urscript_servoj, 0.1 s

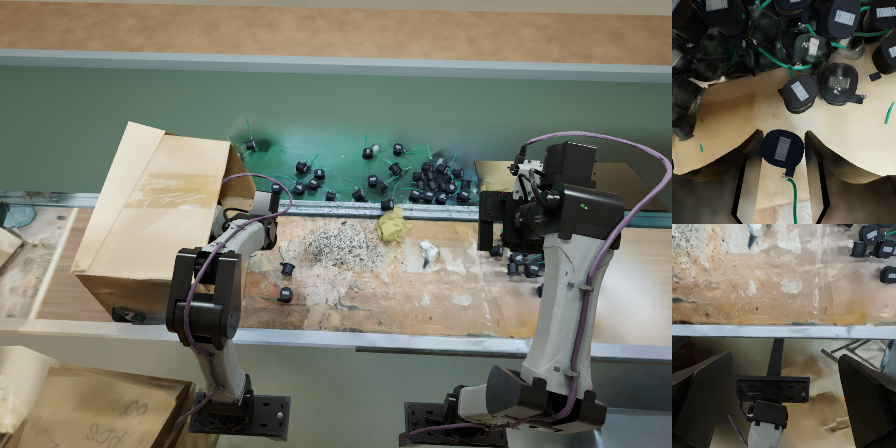R joints -12 86 111 -88 -6 -9, 273 -275 312, 45 1 -89, -2 -100 -2, 87. L joints -4 108 66 -34 -57 -72, 366 328 66, 19 83 -53, 97 -24 -2, 33. Camera -82 18 955, 52 2 -86, 4 -100 0
servoj([-0.2100, 1.5043, 1.9308, -1.5388, -0.1020, -0.1616]) # right
rq_move(0) # right
servoj([-0.0717, 1.8843, 1.1451, -0.5921, -0.9966, -1.2602]) # left
rq_move(157) # left

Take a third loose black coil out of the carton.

servoj([-0.0770, 1.8532, 1.1489, -0.6252, -0.9782, -1.2700]) # left
rq_move(255) # left
